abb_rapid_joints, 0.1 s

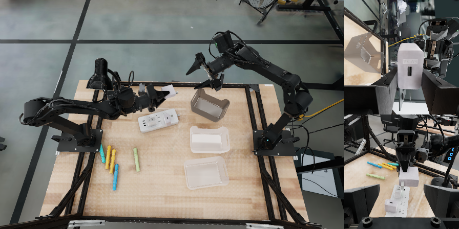R joints -46 100 92 -39 -63 131, 189 -57 310, -39 85 -34, 89 45 10, 70. L joints 19 78 38 35 -7 -85, 150 53 252, 42 -90 -9, -6 -13 99, 28. Camera -262 26 923, 43 0 -90, 2 -100 1
T_ROB_R: MoveAbsJ [-45.7,99.5,92.3,-39.3,-62.7,130.9], vmax, fine, tool0;
T_ROB_R: g_MoveTo 69.6;
T_ROB_L: MoveAbsJ [19.2,78.3,38.3,35.0,-6.6,-85.2], vmax, fine, tool0;
T_ROB_L: g_MoveTo 28.3;

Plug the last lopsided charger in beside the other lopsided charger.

T_ROB_R: MoveAbsJ [-46.9,98.0,91.0,-41.3,-63.5,128.9], vmax, fine, tool0;
T_ROB_R: g_MoveTo 75.7;
T_ROB_L: MoveAbsJ [19.4,77.0,42.5,22.7,-6.3,-85.6], vmax, fine, tool0;
T_ROB_L: g_MoveTo 0.0;
